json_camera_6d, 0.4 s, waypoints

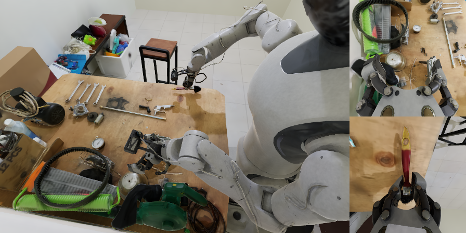R 77 -188 1075, -21 56 80, 5 -82 58, 19. L -141 137 616, -80 16 57, 24 -80 55, 120. Camera 812, 0 -57 -82
{"right": {"position": [0.077, -0.188, 1.075], "rotation": [-0.976, -0.160, -0.148, 0.047, -0.816, 0.576], "gripper": 0.019}, "left": {"position": [-0.141, 0.137, 0.616], "rotation": [-0.543, -0.582, -0.605, 0.238, -0.798, 0.553], "gripper": 0.120}}

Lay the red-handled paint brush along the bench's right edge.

{"right": {"position": [0.079, -0.183, 1.090], "rotation": [-0.977, -0.162, -0.137, 0.055, -0.816, 0.575], "gripper": 0.000}, "left": {"position": [-0.141, 0.137, 0.617], "rotation": [-0.544, -0.582, -0.605, 0.239, -0.798, 0.553], "gripper": 0.121}}
